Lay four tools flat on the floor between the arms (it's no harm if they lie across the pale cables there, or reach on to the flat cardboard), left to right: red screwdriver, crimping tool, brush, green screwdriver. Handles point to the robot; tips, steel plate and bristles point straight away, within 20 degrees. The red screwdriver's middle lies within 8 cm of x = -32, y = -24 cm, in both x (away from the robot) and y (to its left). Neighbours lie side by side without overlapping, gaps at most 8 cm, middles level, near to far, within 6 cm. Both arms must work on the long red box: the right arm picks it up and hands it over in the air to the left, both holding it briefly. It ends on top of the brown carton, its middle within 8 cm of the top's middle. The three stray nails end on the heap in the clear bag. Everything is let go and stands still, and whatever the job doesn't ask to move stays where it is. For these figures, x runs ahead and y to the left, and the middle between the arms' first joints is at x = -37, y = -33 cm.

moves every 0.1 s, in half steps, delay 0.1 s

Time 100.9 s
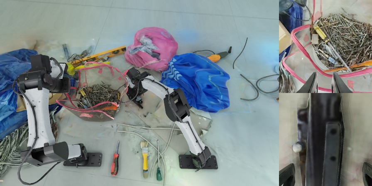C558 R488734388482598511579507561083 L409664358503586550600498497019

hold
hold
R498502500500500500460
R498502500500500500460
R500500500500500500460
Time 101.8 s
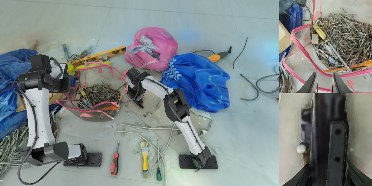C558 R487734387482598510579508561044 L409664358503586550600498497019

R512488503
R520478501
R536460500
R550442497500498500490
R578426464500482502490
R603412437500468504490
R597408401502440506490
R572410378505416512490
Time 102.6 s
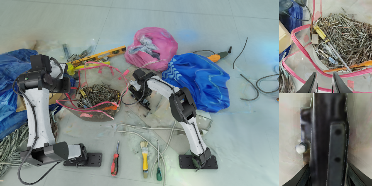C558 R502732377486599500571510570044 L409664358503586550600498497019

R531416365509396515490
R497426360509386515490
R471440358511382513490
R459450356509380511490
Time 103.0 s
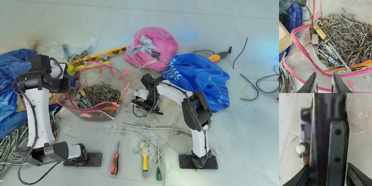C558 R507725359485599493534511594044 L409664358503586550600498497019

R459454358507382510490
R461456364507384512490
R463460366505386514490
R463464364503388514490
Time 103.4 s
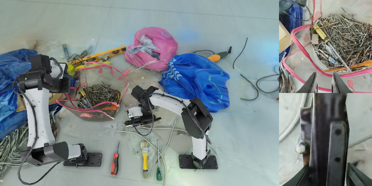C558 R499724336492599486473512596044 L409664358503586550600498497019

R461470360499388514490
R461474358497388514490
R454482353493390514490
R444492353491390514490
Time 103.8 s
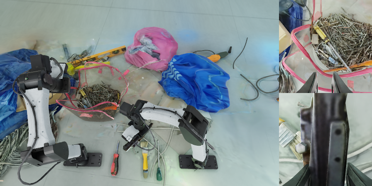C558 R493723313500598482423512563044 L409664358503586550600498497019

R437510365489402511490
R438524379487414509490
R462534420490444505490
R480536457492470506490
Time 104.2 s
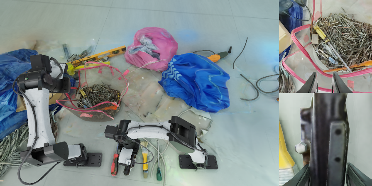C558 R484728291509598480402512516044 L409664358503586550600498497019

R491524485494488508490
R498516494496496506490
R511506491494498502490
R515502491494500498490
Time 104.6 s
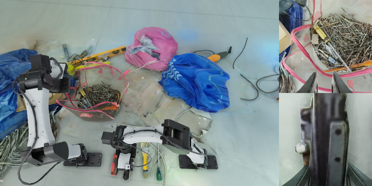C558 R480734288508598480401509506044 L409664358503586550600498497019

R513498491494500498490
R511496491
R509496490
R508496492
R508496492
R508496492
R506496492
R506496494
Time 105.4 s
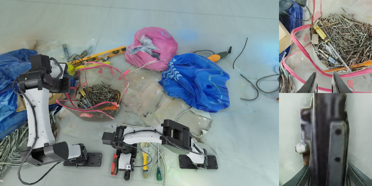C558 R481734288509597479401510506044 L409664358503586550600498497019

R504496494
R502496496
hold
hold
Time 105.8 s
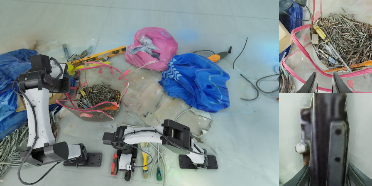C558 R482734287509597478401510506044 L409664358503586550600498497019

hold
hold
hold
hold
hold
R498498502
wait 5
R498498502500500502520
R498498502500500502520
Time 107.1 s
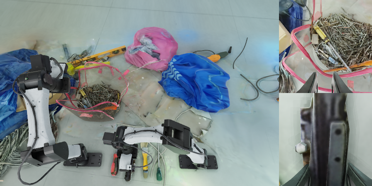C558 R482734287509597477401510506045 L409664358503586550600498497019

R498498502500500502517
R500502506
R502504508
R504504508
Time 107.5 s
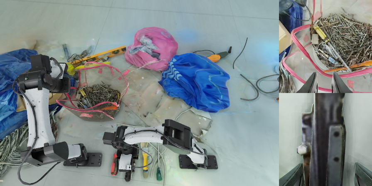C558 R482733286508597475401509506062 L409664358503586550600498497019

R504488508
R502474506
R505438512508506498500
R507408518510512499500
R530390544518538497507
R557388565526566493507
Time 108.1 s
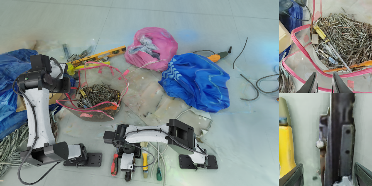C558 R486725286512596476401514508064 L409664358503586550600498497019

R586400585533590490508
R607420590535602484505
R616436588533608482508
R616442588533610482506
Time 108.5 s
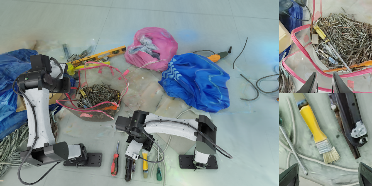C558 R499706297506599486413512549075 L409664358503586550600498497019

R616444586533612486508
R616446584533612490505
R616448582530612494507
R616450582530610496505
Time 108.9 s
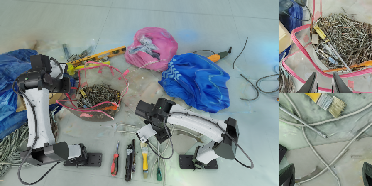C558 R517695311505600498453504588084 L409664358503586550600498497019

R614452578528610499507
R614452576526608501505
R614452572524608505507
R610450572526606509505
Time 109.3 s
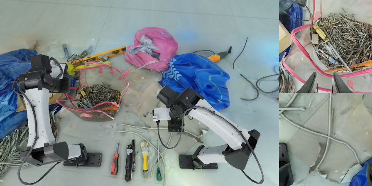C558 R536686323503599510509490599093 L409664358503586550600498497019

R608442572527604515500
R606436572527604519500
R609434568527602523500
R607436566527598525500
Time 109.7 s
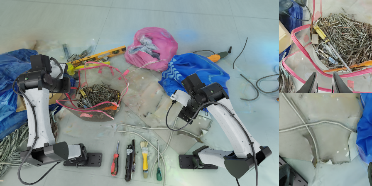C558 R557677335503598522568482571097 L409664358503586550600498497019

R603434567526596531500
R599432567528594538500
R587438563526586539500
R577450562522576539500
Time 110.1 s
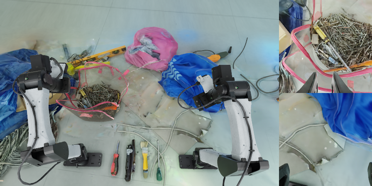C558 R575667343504594534594485530097 L409664358503586550600498497019

R553466551516556533500
R536474542511540527500
R517484529507524518500
R507490524503514512500
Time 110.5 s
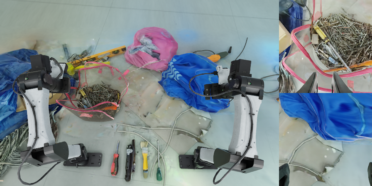C558 R584662349502591541600498500097 L409664358503586550600498497019

R503494520502508508500
R505494520502506504500
R507494520502506504500
R507496518502506502500
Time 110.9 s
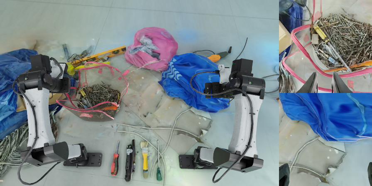C558 R584661350500591542600501497097 L409664358503586550600498497019

R505498514
R504498508
R502498506
R502498502
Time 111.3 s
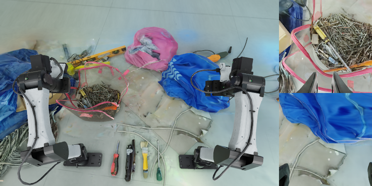C558 R585661351500590543600502495097 L409664358503586550600498497019

hold
hold
hold
hold
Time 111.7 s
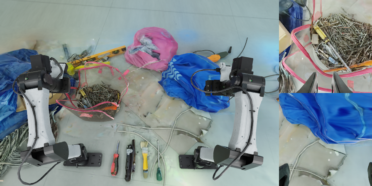C558 R585661351500590543600502495097 L409664358503586550600498497019

hold
hold
hold
hold
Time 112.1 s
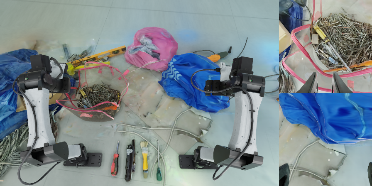C558 R585661351500590543600502495097 L409664358503586550600498497019

hold
hold
hold
hold
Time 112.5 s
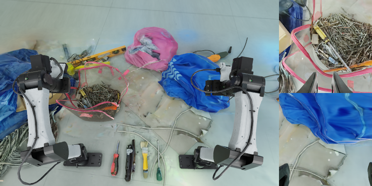C558 R585661351500590543600502495097 L409664358503586550600498497019

done
